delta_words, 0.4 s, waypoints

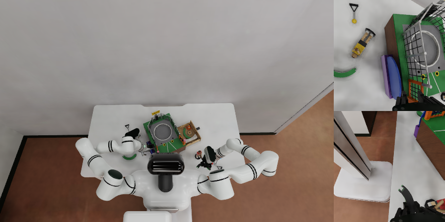R 213 1324 310, -44 89 -13, -16 7 98, 16. L -134 1252 393, 28 94 20, 90 -33 28, 28. Camera 1441, -2 88 48, 100 2 0

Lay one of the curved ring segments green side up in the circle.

R left 73 up 75 away 29 tipnear 10 cw 11 tipleft 22 close 15 L right 15 up 47 near 2 tipaway 9 cw 9 tipright 22 open 1
